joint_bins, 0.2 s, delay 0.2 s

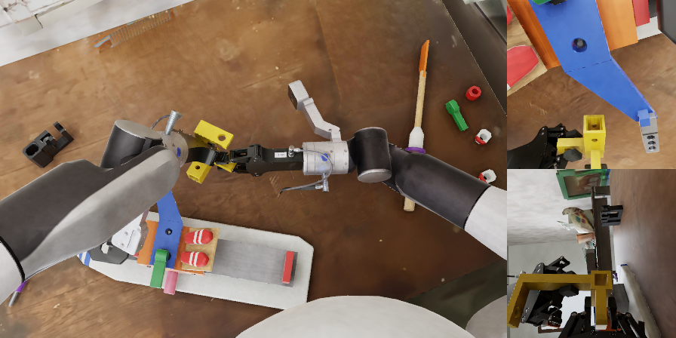R joints 11 42 -38 -81 119 40 24, 419 -70 97, 41 91 -3, -9 1 -100, 21. L joints -105 15 124 -89 60 -32 -11, 449 -48 136, 21 -40 -89, 80 59 -8, 12. Camera 154 5 979, 25 -12 -96, -44 -90 0

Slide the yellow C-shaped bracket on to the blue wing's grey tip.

123 135 130 125 128 130 133 79 128 128 128 128 128 128 128 0
